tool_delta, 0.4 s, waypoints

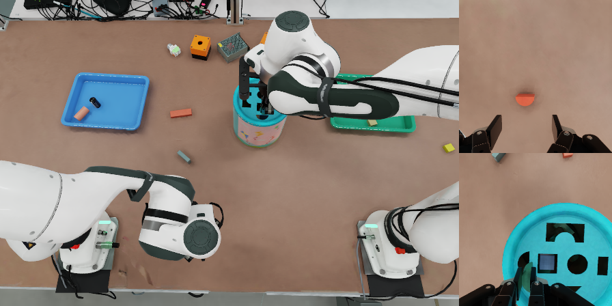R 97 782 458, -7 100 1, 2 -1 100, 15. L -103 925 56, -9 99 5, 65 2 76, 68. Camera 1024, -2 93 36, 100 2 0

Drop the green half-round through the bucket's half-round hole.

R503494506501503498485 L498494512497501502499
